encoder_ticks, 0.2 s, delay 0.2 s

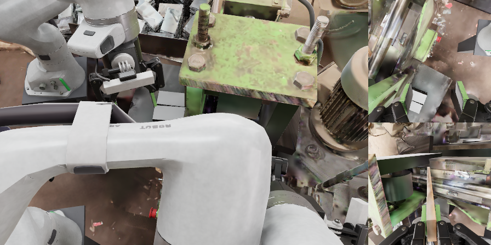R joints 25 -18 -39 -117 24 107 1, 512 -341 446, 22 53 -82, -27 -77 -58, 13. L joints -55 -20 3 -128 -10 125 33, 294 -125 409, 6 -34 -94, -98 -18 0, 74. Camera 347 -490 974, 7 48 -87, 99 -14 0
2331,1839,1602,712,2326,3266,2060,13,1423,1816,2077,588,1936,3465,2421,74

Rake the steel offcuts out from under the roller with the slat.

2345,1844,1666,738,2308,3280,2160,0,1423,1816,2077,588,1936,3465,2421,75
